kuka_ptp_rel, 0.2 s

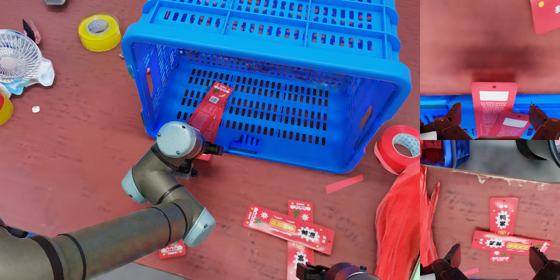R joints 65 -101 137 -149 -78 -28, 465 -309 158, 42 5 -91, -11 99 0, 88. L joints 56 -51 92 -158 -75 -29, 751 56 61, 50 0 -87, 0 100 -1, 87. Camera 218 -114 965, 52 13 -84, 25 -97 0

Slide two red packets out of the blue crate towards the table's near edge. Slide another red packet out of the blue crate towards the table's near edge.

L: PTP_REL {A1 0.67, A2 2.54, A3 -2.26, A4 -0.61, A5 -0.50, A6 1.08}
L: GRIP(87.6)
